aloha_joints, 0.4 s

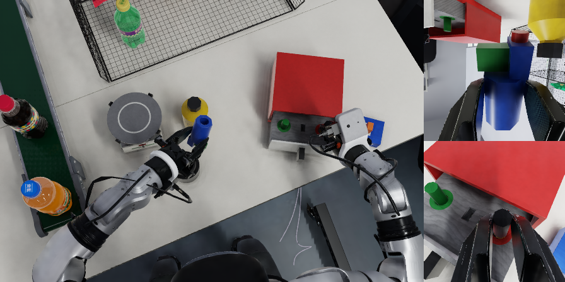R joints 3 -58 -18 -12 55 42 13, 297 -306 81, 81 11 -57, 14 -99 0, 15. L joints -56 50 -47 -16 109 -30 -5, 327 -33 139, 52 -77 -37, 82 57 -4, 32. Camera 78 4 941, 28 -7 -96, -25 -97 0
[-0.981, 0.877, -0.827, -0.276, 1.899, -0.518, -0.088, 0.39, 0.052, -1.008, -0.319, -0.205, 0.952, 0.735, 0.223, 0.18]

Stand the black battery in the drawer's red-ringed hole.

[-0.981, 0.877, -0.827, -0.276, 1.899, -0.518, -0.088, 0.00, 0.043, -0.957, -0.250, -0.151, 0.883, 0.654, 0.240, 0.35]
